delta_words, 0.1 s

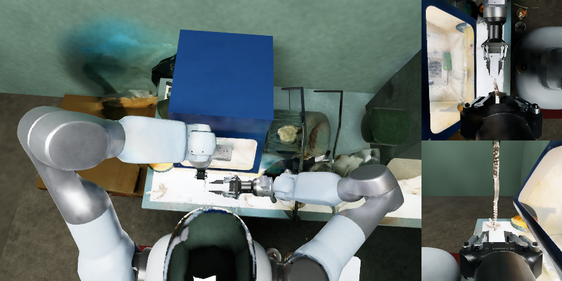R 22 1182 301, -95 31 7, 8 0 100, 32. L -8 1007 301, 3 100 1, -8 1 -100, 9. Camera 1299, 2 92 39, 100 -2 0

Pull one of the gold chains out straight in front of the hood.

R left 17 near 2 tipaway 0 close 7 L right 0 tipaway 0 close 6
